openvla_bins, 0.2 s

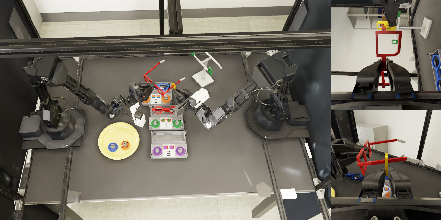R 41 -84 1212, -64 -65 40, 77 -55 34, 4. L -51 -102 1210, 80 -53 27, 4 49 87, 7. Camera 1175, 0 -52 -86

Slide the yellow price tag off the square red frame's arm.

128 128 128 128 128 128 0 116 137 124 128 128 128 0
